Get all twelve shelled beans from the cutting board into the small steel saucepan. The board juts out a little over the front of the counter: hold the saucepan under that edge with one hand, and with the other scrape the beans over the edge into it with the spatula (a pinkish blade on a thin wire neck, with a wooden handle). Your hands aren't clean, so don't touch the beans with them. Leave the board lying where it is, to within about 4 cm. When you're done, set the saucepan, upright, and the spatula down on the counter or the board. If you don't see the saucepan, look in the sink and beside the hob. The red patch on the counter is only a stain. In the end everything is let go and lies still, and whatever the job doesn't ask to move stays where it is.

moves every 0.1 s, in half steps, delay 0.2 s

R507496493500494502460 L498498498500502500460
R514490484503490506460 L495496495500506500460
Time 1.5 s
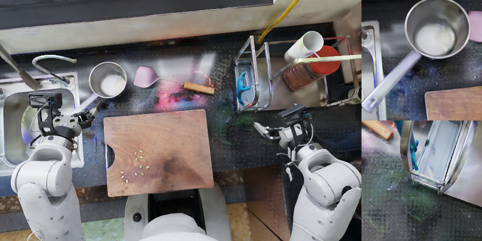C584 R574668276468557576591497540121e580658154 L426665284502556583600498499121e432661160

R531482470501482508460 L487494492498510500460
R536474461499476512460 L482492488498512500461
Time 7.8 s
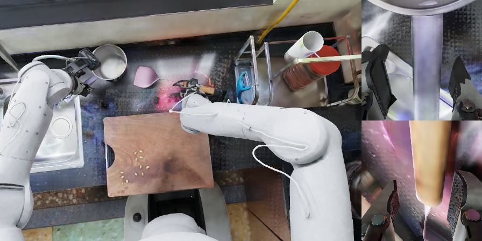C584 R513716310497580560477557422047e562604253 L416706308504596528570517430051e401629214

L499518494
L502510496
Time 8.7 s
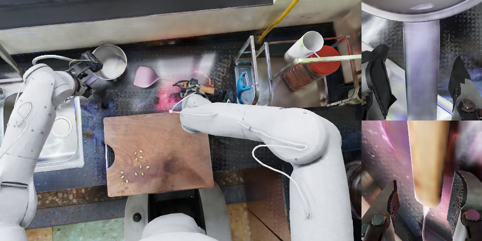C584 R513716310497580559477557421047e562604253 L416709307504596528570517430051e402630214

hold
hold
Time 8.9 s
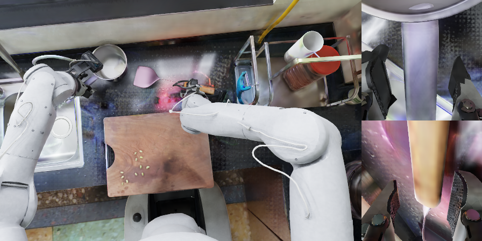C584 R513716310497580559477557421047e562604253 L416709307504596528570517430051e402630214

R500506500500500500460 L500500500500500500460
R500510500500500500460 L500500500500500500460
R498506500502498498467 L500500500500500500463
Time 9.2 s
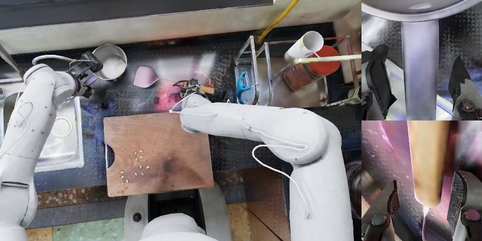C584 R513717310497581559476557421033e562604253 L416709307504596528570517430039e402630214

R498502498500498498476 L500500500500500500477
R500502496500500500476 L500500500500500500477
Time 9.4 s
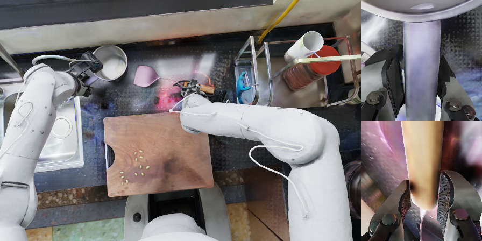C584 R513717310498580560477558422025e561604253 L416709307504596528570517430025e402630214

R500502496500500500476 L500500500500500500477
R500496496 L502486496
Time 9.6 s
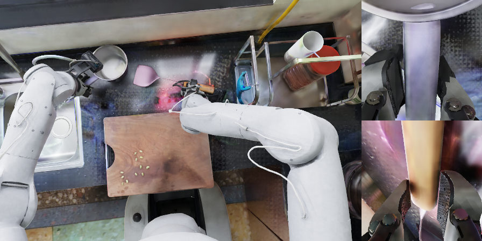C584 R513717310498580560477558422025e561604253 L416709307504596528570517430025e401630214

R497488494 L503474492
R496476497500496498490 L510448487506502497490
R496464502502492498490e520480502 L518428484509504495490
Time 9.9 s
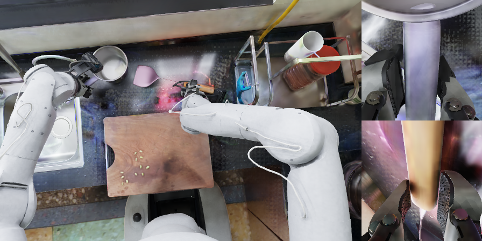C584 R513717309497581559477557421025e561603253 L416708306504596527569517430025e400630212

R491454505502486498490e524472501 L525424471511508491490
R486450502500484498490 L525428461511512489490
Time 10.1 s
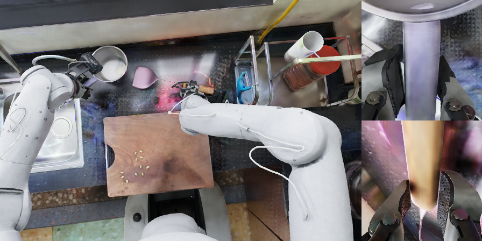C584 R512714309497580560481558421025e562601253 L418701303506596529569517429025e396629209

R476444501503476496490 L520442447511514491490
R470444500505470493490 L515452440511512491490
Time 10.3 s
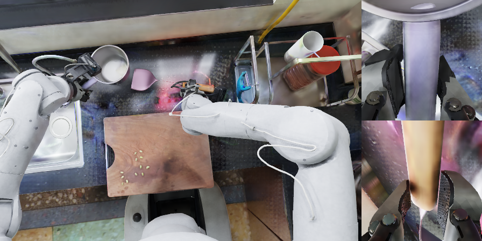C584 R511710308494581558486557419025e563598253 L421694299511594532566517427025e391628204

R466448498503466494490 L509468420509512491490
R460450499503466494490 L503476407509514493490
